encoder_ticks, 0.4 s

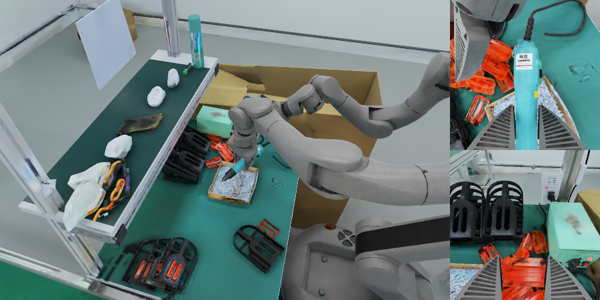R joints -38 -10 -5 -119 50 -78 -43, 641 -190 112, 75 1 -66, 2 -100 0, 70. L joints -37 19 101 -73 -19 23 -62, 577 -53 97, 6 -26 -96, -88 44 -17, 37. Camera 426 727 983, 19 -67 -72, -96 -27 0
1613,1930,1990,690,2613,1162,1562,70,1624,2262,3194,1218,1828,2304,1346,37

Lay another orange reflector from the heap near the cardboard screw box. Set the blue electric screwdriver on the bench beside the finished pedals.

1613,1929,1988,689,2610,1163,1562,60,1622,2263,3191,1216,1826,2307,1345,0
